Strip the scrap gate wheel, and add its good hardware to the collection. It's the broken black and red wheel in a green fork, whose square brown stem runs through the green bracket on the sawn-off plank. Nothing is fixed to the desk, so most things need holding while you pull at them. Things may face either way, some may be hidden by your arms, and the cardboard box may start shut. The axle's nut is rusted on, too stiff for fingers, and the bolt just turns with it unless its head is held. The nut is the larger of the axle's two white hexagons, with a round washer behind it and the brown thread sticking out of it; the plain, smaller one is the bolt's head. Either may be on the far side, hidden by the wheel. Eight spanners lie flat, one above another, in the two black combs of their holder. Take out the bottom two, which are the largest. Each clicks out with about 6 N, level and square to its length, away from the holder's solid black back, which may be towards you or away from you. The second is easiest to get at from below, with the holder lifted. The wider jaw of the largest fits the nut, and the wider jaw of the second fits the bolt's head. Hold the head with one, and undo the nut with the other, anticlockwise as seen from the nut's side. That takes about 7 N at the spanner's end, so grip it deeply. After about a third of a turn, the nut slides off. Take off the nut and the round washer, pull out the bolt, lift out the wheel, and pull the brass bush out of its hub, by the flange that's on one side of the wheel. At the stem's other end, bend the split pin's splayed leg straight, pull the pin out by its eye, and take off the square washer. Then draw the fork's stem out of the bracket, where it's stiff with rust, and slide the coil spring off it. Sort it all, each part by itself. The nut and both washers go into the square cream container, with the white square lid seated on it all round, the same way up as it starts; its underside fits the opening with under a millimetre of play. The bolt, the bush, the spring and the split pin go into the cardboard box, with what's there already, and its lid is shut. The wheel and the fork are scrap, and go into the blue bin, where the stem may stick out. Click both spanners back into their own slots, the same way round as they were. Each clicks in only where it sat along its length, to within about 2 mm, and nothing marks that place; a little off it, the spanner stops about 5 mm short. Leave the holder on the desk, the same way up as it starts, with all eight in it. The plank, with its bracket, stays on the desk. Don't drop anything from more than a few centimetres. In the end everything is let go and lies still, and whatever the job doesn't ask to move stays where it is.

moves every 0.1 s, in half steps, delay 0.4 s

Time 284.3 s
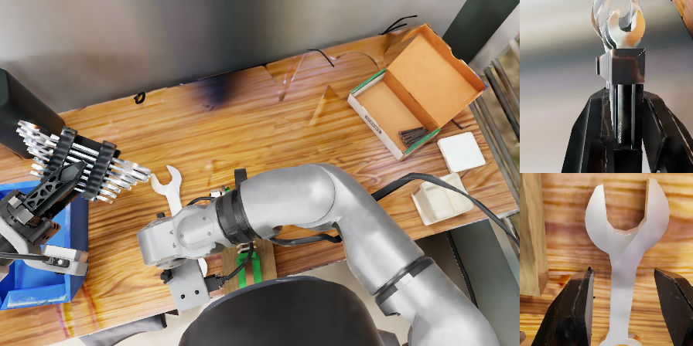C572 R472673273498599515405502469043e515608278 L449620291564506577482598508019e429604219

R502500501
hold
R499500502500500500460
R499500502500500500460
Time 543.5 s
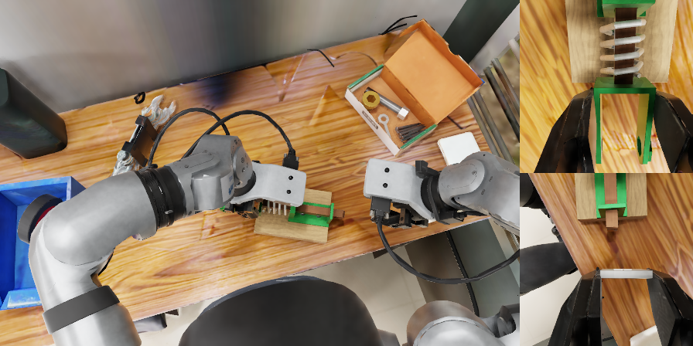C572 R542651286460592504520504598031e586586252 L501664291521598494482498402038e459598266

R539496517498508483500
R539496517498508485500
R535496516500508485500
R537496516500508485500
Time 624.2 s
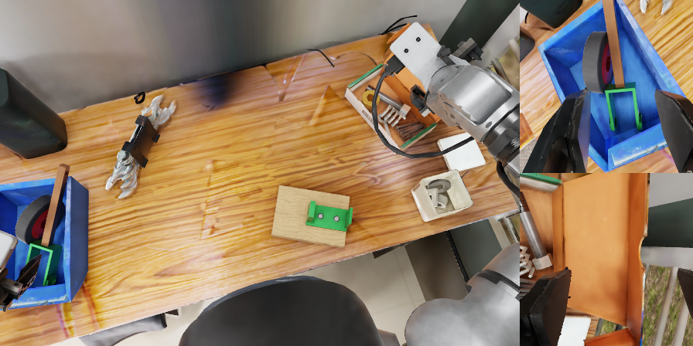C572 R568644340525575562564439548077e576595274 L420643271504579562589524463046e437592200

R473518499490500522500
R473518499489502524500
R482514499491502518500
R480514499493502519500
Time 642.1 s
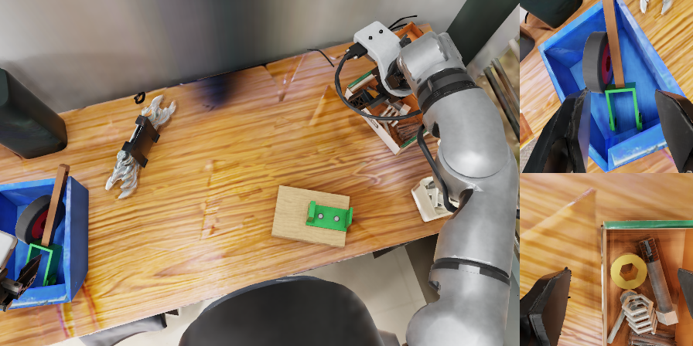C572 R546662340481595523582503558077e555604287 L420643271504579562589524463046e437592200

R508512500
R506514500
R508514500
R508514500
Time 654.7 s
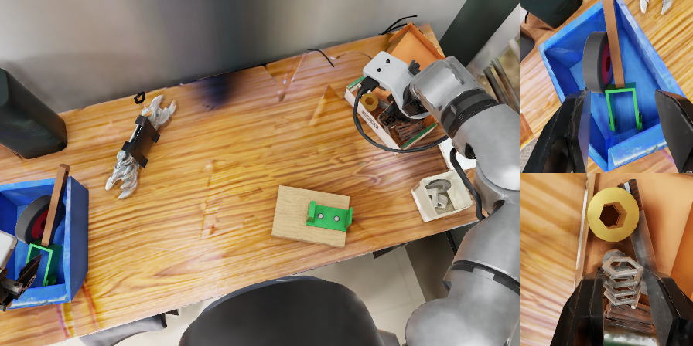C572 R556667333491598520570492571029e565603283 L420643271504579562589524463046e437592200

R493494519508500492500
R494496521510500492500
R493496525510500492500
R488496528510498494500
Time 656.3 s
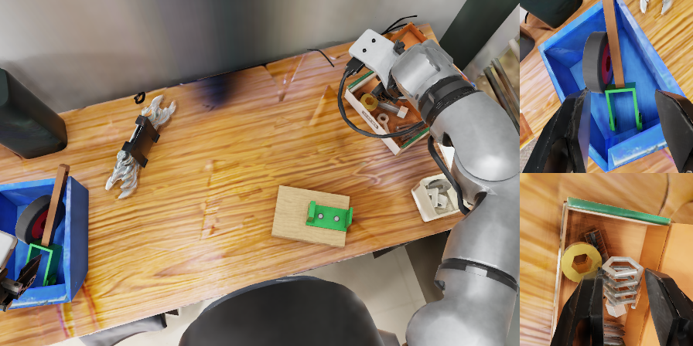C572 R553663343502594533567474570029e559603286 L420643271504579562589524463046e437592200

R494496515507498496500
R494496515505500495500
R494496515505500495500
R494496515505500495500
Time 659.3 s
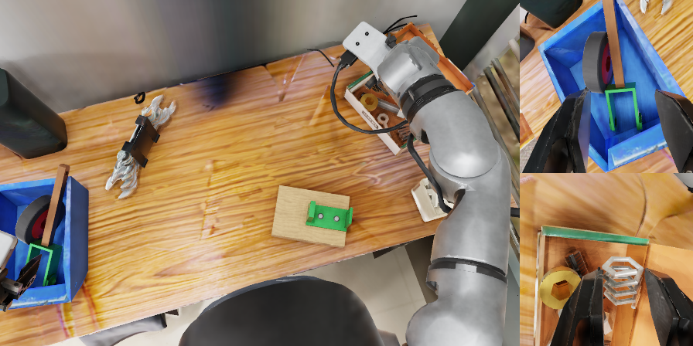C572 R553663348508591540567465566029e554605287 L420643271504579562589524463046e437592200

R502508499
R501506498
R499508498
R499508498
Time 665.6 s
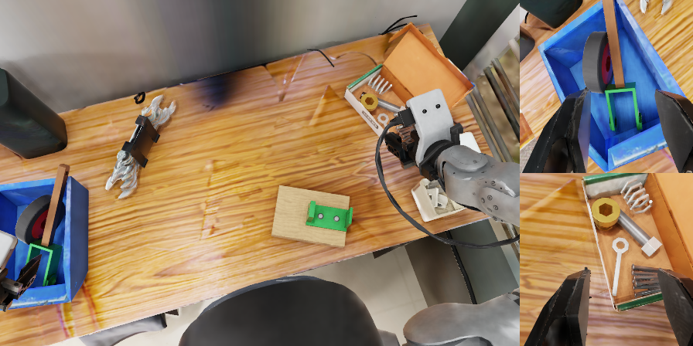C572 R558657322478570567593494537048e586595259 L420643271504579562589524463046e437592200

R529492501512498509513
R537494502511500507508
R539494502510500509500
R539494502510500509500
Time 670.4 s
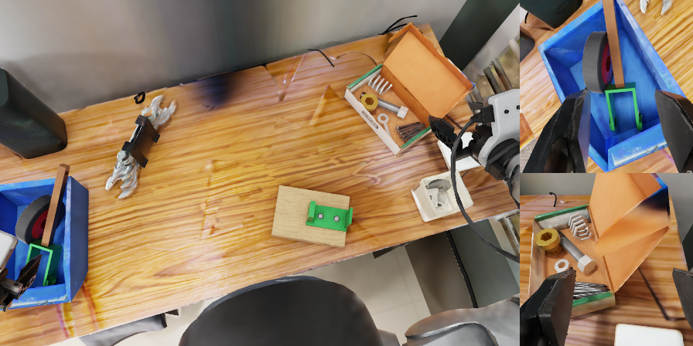C572 R577654329464548580592506538070e588603257 L420643271504579562589524463046e437592200

R478498498497496497500
R478494488497496497500
R470488482497494497500
R467484483497494497500
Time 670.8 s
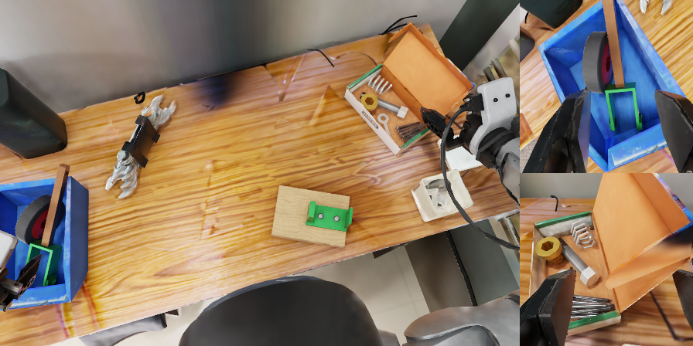C572 R574654332463549579592506539070e587604258 L420643271504579562589524463046e437592200

R472486488499494498500
R471490486497494497500
R471496484493492496500
R468496479491490494500e500482492
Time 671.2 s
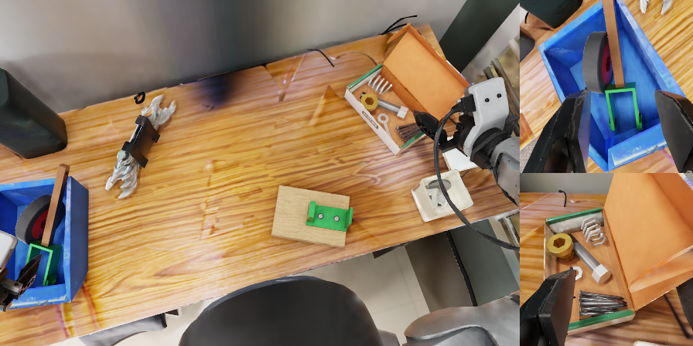C572 R571653330463552577591505540070e587601258 L420643271504579562589524463046e437592200

R466500479489488493500
R463494482492488492500
R462492486494488492500
R465504482491488494500
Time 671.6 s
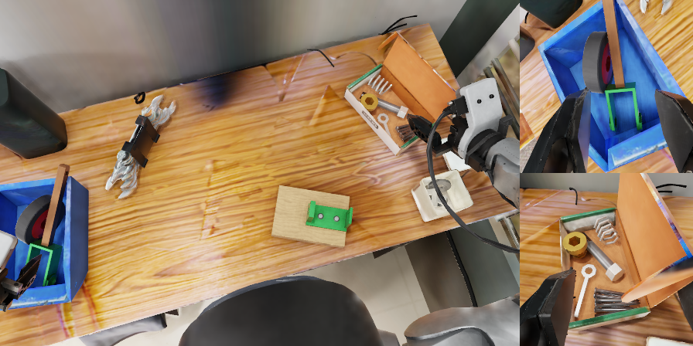C572 R567652328462555575590504542070e587597258 L420643271504579562589524463046e437592200

R469510483491488494500
R473514485492488492500
R475516485492490492500
R475516485491490494500
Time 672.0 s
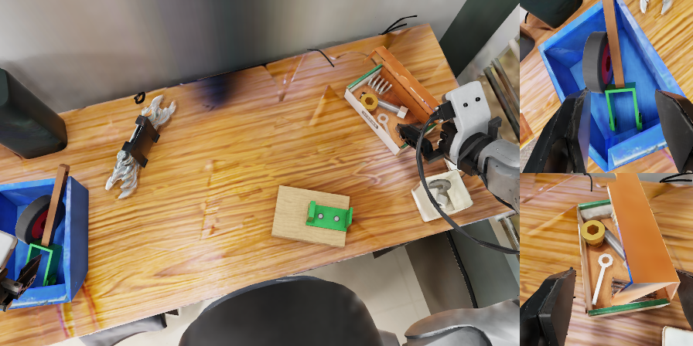C572 R563652324461561569589503546070e587595257 L420643271504579562589524463046e437592200

R475514485491490494500
R478512488493490494500
R478512488495492497500
R484508491497494497500
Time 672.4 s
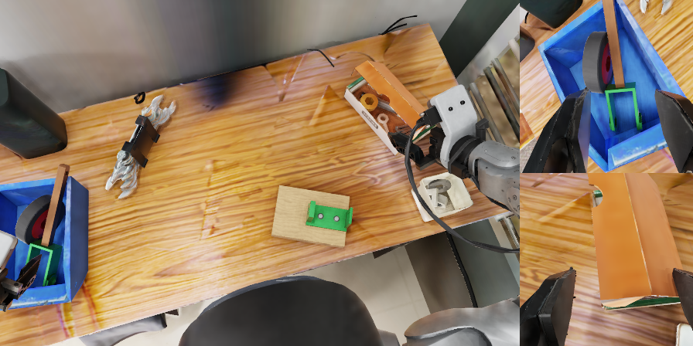C572 R559654322461566564586502551070e587595257 L420643271504579562589524463046e437592200

R485508494497494497500
R486508496499494498500
R488510497499494498500
R490510497499494498500
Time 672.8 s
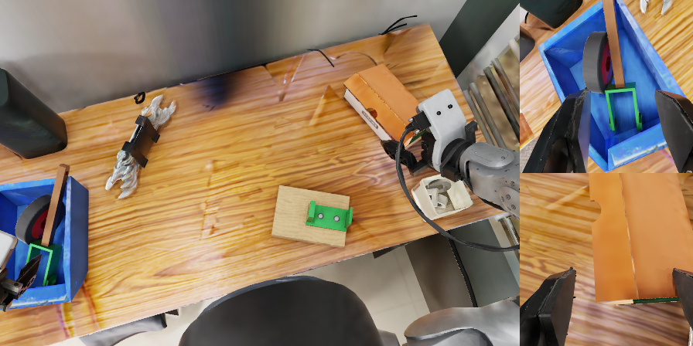C572 R557657320460570560585502553070e587595258 L420643271504579562589524463046e437592200

R490512497497494497500
R493512496497494497500
R495512497497494497500
R493512494497496497500
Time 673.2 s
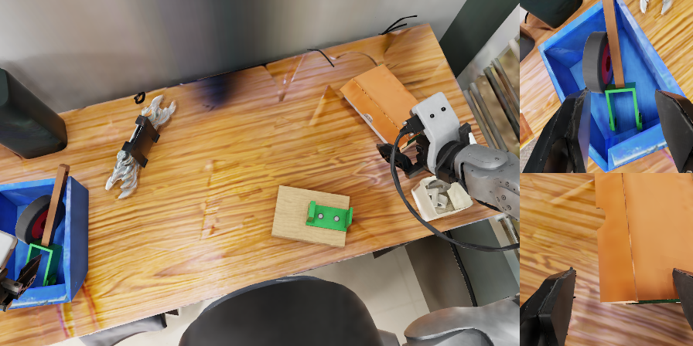C572 R555658319460571558583502555070e587597258 L420643271504579562589524463046e437592200

R493512496497496497500
R493512496497496497500
R491512495497494497500
R495512497497494495500
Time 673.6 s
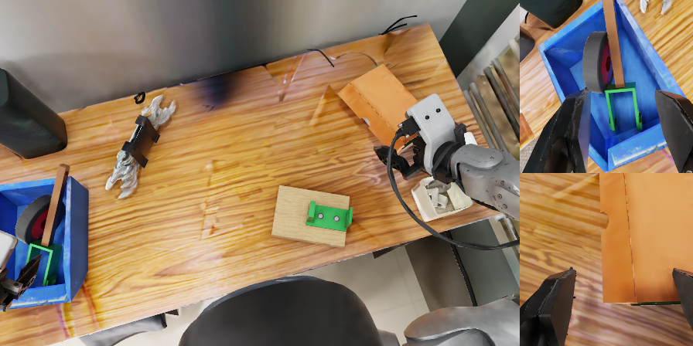C572 R555660319459572556582502557070e587598258 L420643271504579562589524463046e437592200

R495512497499496498500
R495508497
R494504498
R495504497
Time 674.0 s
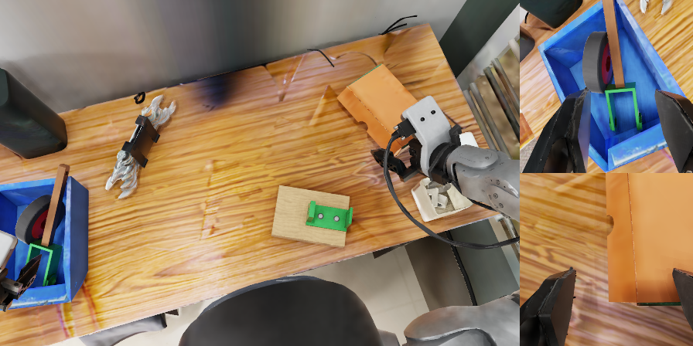C572 R554662318459574554582502558070e587599259 L420643271504579562589524463046e437592200

R495504497
R495504497
R495504497
R495504497
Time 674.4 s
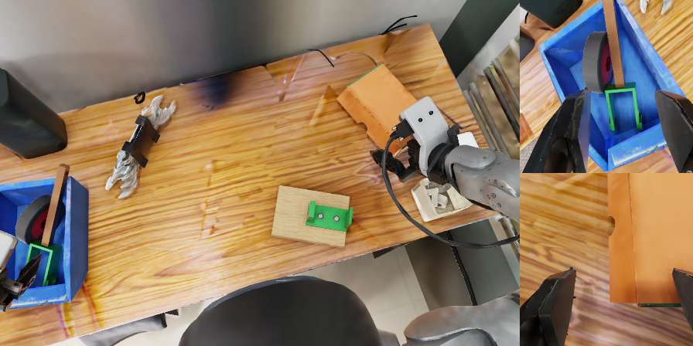C572 R554662319460574554581502558070e587599259 L420643271504579562589524463046e437592200

R495506497
R495504497
R495504497
R497504497
R495504497
R495504497
R497506495
R497504495
R495504497
R495504495
R497504495
R495504497
R497504497
R495504497
R497504497
R497504497
R495504497
R495504497
R502482499496490493500
R508458502493484486500
R516460509491476479505
R519474513492472475505
R520494511493476480500
R526498511492476475500
R527496514492474475500
R525496513494478476500
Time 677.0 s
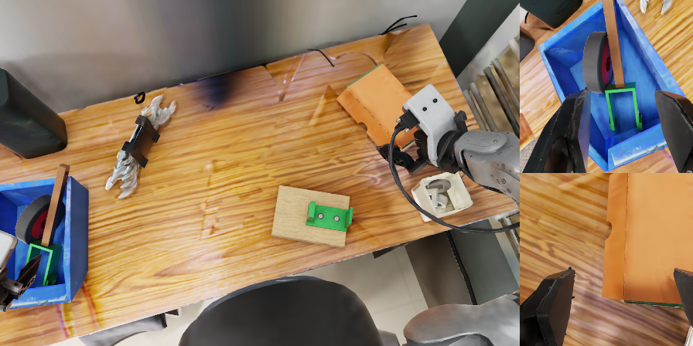C572 R555657320460579547575498566073e586596260 L420643271504579562589524463046e437592200

R532500511490478475506
R532498513491474473506
R527496514492478475500
R535498509493476473500
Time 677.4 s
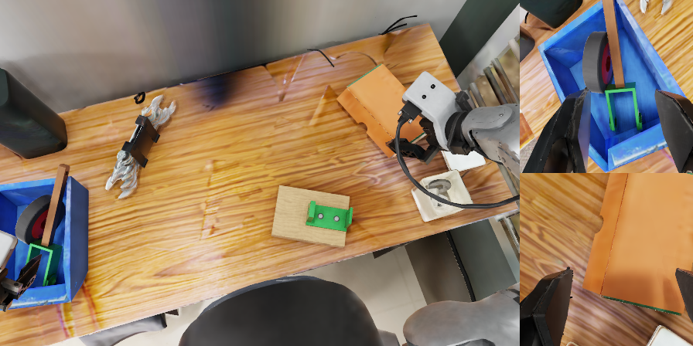C572 R558656322463585538564493577074e585597263 L420643271504579562589524463046e437592200

R535498509491474473500
R528496512494478476500
R529498508494476476500
R532500502493472473500
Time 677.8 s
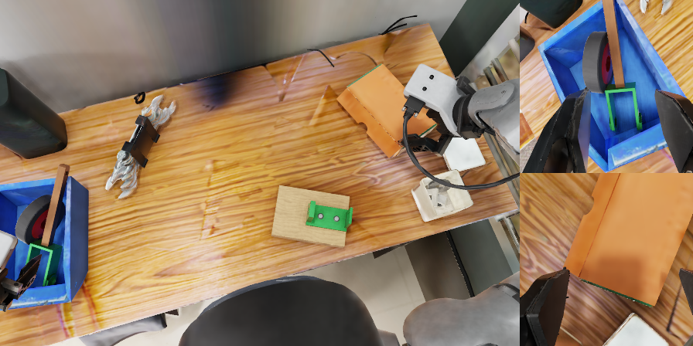C572 R561655324470591529551489585080e583599266 L420643271504579562589524463046e437592200

R526500503496476478500
R529502500494476476500
R530502496494476476500
R528502497494476478500
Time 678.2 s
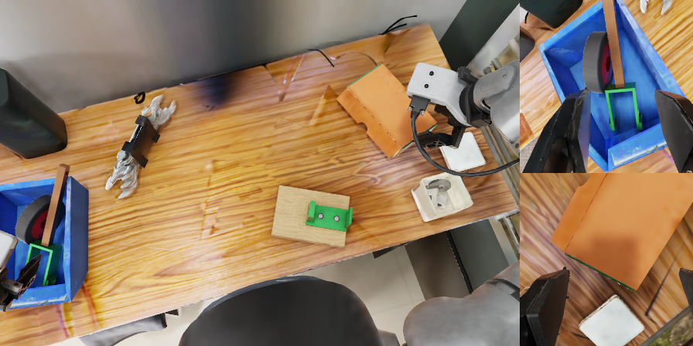C572 R566655324478595521537488592080e581600269 L420643271504579562589524463046e437592200

R529504493496476478500
R529504493496474478500
R529504491494474478500
R524500494496484482500
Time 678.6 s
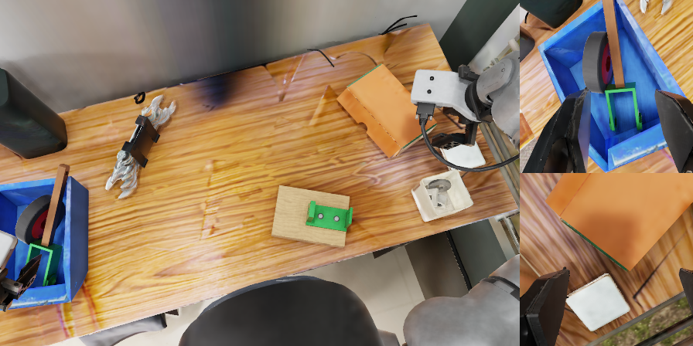C572 R571656323488598514522488597080e580600270 L420643271504579562589524463046e437592200

R520500495498484485500
R518500494498482485500
R522502494496480482500
R525502492496484482500
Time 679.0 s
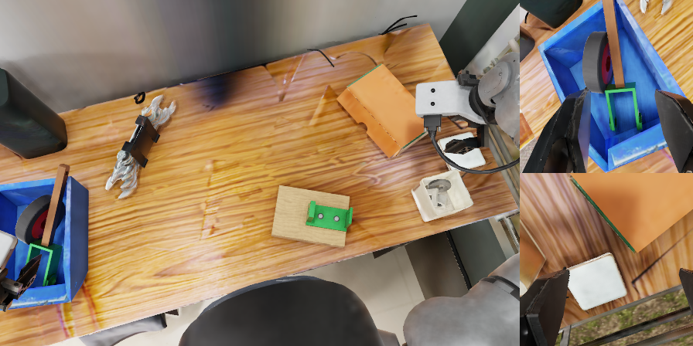C572 R575658321498600510508491599080e580600271 L420643271504579562589524463046e437592200

R524502494496486484500
R522500496496486484500
R520500495496486484500
R516500496497486487500
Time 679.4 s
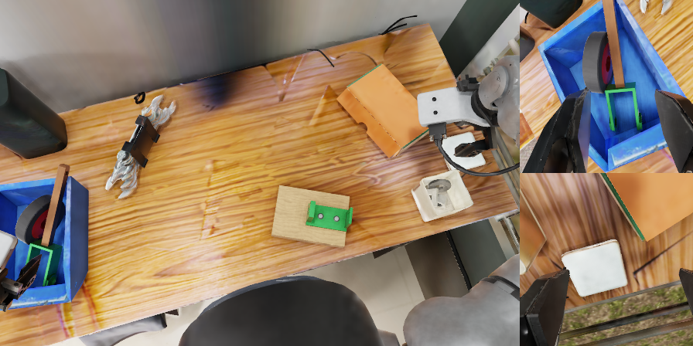C572 R578659320504600508497493600080e580600270 L420643271504579562589524463046e437592200

R513500497499488489500
R513498499499490489500
R513500499498492491500
R513500497498492491500
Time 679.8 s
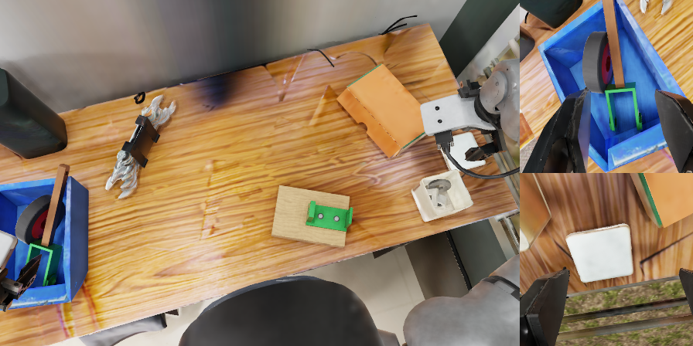C572 R582660318511599505489496599080e580600270 L420643271504579562589524463046e437592200

R513498499500492492500
R513500497499490489500
R513500497499490489500
R513500497499490489500
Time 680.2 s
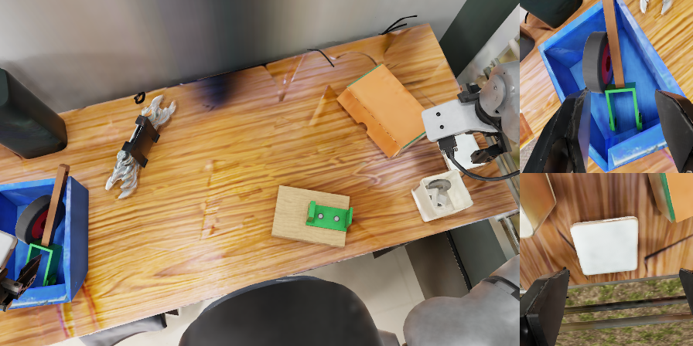C572 R584660317515599504484498599080e580600270 L420643271504579562589524463046e437592200

R513500497498490491500
R516500496498492491500
R514500495498492491500
R516500496499494489500
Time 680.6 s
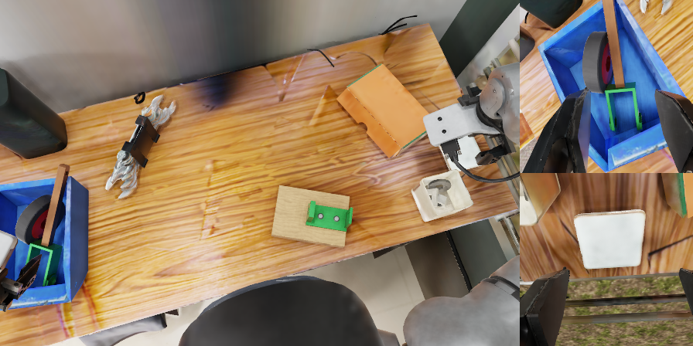C572 R585661316519598504479500598080e580600270 L420643271504579562589524463046e437592200

R511498499500494492500
R506500502499496496500
R506498502
R506498502
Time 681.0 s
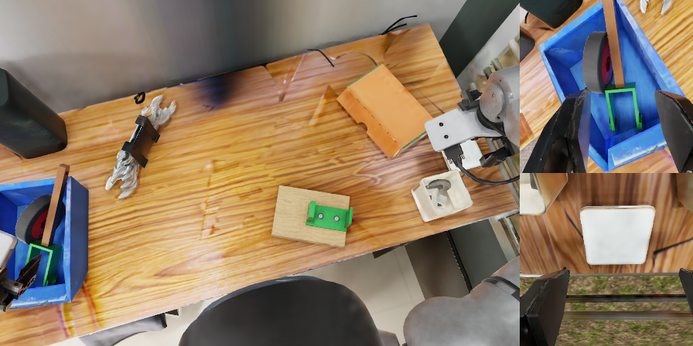C572 R587661315522597503475502597080e581600270 L420643271504579562589524463046e437592200

hold
hold
hold
hold
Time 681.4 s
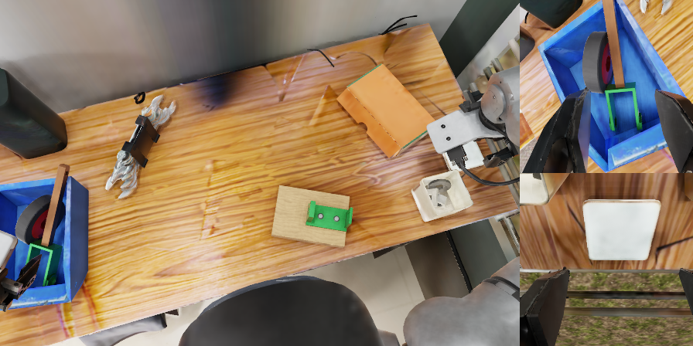C572 R588661315523597504474503596080e581600270 L420643271504579562589524463046e437592200

hold
R499498504
hold
hold
hold
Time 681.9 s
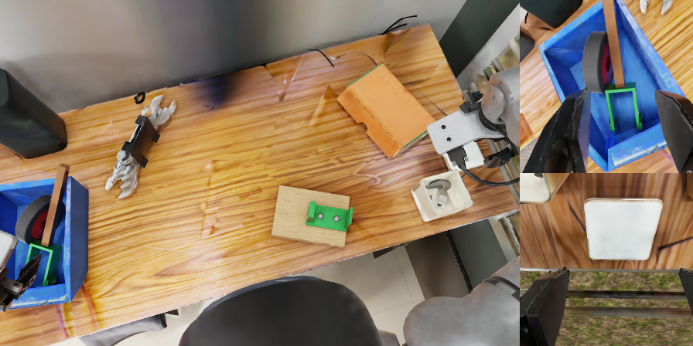C572 R588661315524597503473503596080e581600270 L420643271504579562589524463046e437592200

hold
R500508500
R500516500
R502522499
R507522496
R507520496
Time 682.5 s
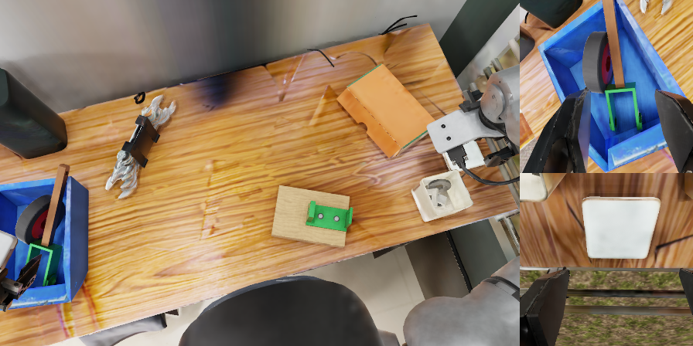C572 R588661315524597504473503596080e580600270 L420643271504579562589524463046e437592200

R505518495501502498500
R505518495
R505516495
R503516497
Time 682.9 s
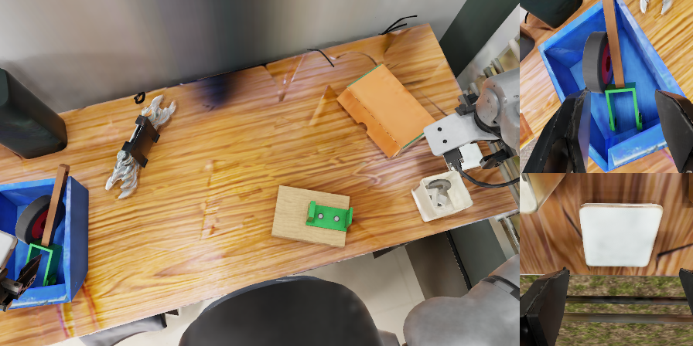C572 R588664315524597504473503596080e580601270 L420643271504579562589524463046e437592200

R505512497
R505512495
R503512495
R503514495
